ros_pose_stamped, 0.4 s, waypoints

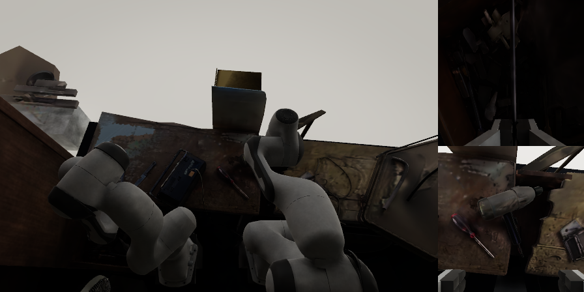R 326 -206 313, 0 -1 -100, -2 -100 1, 78. L 122 513 24, -11 -4 -99, 90 -42 -8, 3. Camera -110 12 1247, 45 -1 -89, -1 -100 0
right_pose: {position: {x: 0.3259, y: -0.2057, z: 0.3125}, orientation: {x: 1.000, y: -0.008, z: 0.000, w: 0.003}}
right_gripper: {position: 0.0780}
left_pose: {position: {x: 0.1218, y: 0.5127, z: 0.0236}, orientation: {x: -0.840, y: -0.539, z: 0.057, w: 0.014}}
left_gripper: {position: 0.0034}

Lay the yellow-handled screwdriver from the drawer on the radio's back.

left_pose: {position: {x: 0.2586, y: 0.4207, z: 0.1357}, orientation: {x: -0.947, y: -0.319, z: 0.042, w: 0.002}}
left_gripper: {position: 0.0000}
